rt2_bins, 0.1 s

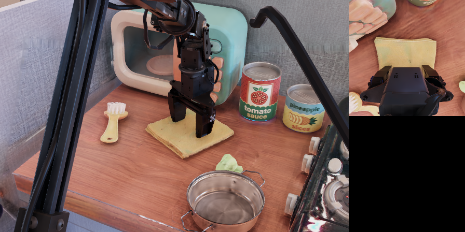R 401 54 24, 0 -1 -100, -42 -91 1, 51. Camera -151 -194 431, 75 38 -55, 45 -89 0

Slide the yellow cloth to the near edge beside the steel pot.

0 128 128 126 128 128 128 0
